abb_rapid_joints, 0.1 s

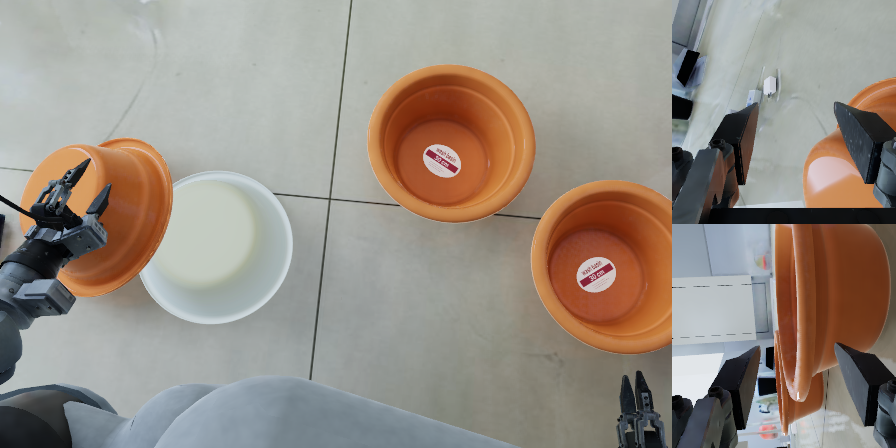R joints -92 66 40 52 88 -28 -64, 269 -419 129, 95 27 -13, -12 -6 -99, 51. L joints 141 -34 -50 -111 6 -4 -27, 293 459 288, 90 3 -43, -36 -49 -79, 50. Camera 114 31 1196, 23 7 -97, 30 -95 0
T_ROB_R: MoveAbsJ [-91.9,65.6,40.2,51.6,87.9,-28.1,-64.1], vmax, fine, tool0;
T_ROB_R: g_MoveTo 51.2;
T_ROB_L: MoveAbsJ [140.8,-34.0,-49.6,-111.2,5.6,-4.3,-27.1], vmax, fine, tool0;
T_ROB_L: g_MoveTo 49.7;

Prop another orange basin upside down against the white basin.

T_ROB_R: MoveAbsJ [-91.0,65.4,39.7,50.1,87.9,-29.0,-64.6], vmax, fine, tool0;
T_ROB_R: g_MoveTo 50.3;
T_ROB_L: MoveAbsJ [140.7,-34.0,-49.6,-111.1,5.7,-4.4,-27.2], vmax, fine, tool0;
T_ROB_L: g_MoveTo 51.0;
